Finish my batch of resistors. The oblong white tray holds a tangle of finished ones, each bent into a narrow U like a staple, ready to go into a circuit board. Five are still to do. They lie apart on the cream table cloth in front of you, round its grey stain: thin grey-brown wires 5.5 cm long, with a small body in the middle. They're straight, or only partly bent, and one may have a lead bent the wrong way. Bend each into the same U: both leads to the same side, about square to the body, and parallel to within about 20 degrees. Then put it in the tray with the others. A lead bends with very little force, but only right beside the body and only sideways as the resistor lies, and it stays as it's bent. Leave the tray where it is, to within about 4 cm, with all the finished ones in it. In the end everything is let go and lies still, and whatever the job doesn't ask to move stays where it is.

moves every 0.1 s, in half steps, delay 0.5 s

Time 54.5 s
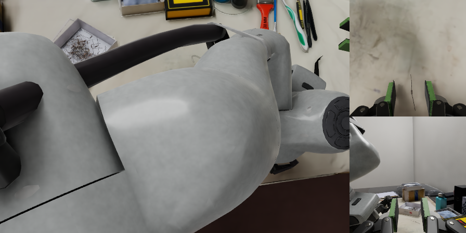C567 R573651355405472516517500599035e653614239 L540706340481589541593504536044e481568265

hold
hold
hold
hold
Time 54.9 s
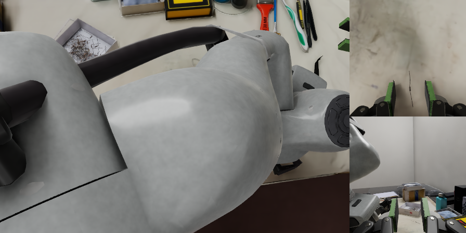C567 R573651354405472516517500599035e653614239 L541707339480590539593504537044e481569265

L500504498500500500473
L500508498500500500473
L500510498500500500473
L500512498500500500489
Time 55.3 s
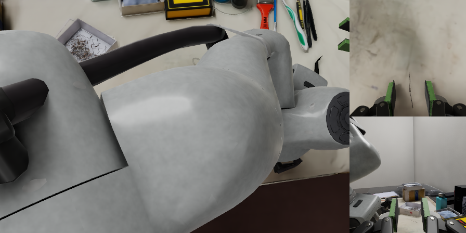C567 R573651354405472516517500599035e653614239 L541707340480590539593505537044e482569265

L500510500
L502508500
L504508502
L504508502
